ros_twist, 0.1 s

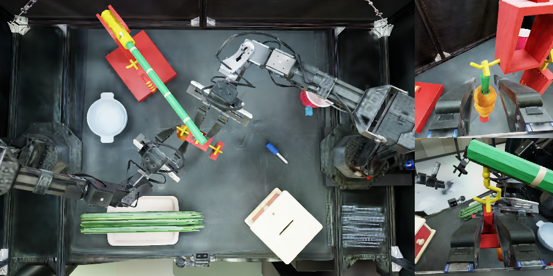R 38 7 301, -83 48 -28, 50 87 1, 12. L 61 50 189, 72 -65 -24, -67 -74 0, 27. Camera -6 4 1005, 6 -2 -100, 0 -100 2

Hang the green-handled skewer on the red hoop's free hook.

right_twist: {linear: {x: 0.000, y: 0.000, z: 0.000}, angular: {x: 0.00, y: 0.00, z: 0.00}}
right_gripper: {position: 0.000}
left_twist: {linear: {x: -0.029, y: 0.018, z: 0.015}, angular: {x: -0.03, y: 0.02, z: 0.00}}
left_gripper: {position: 0.027}
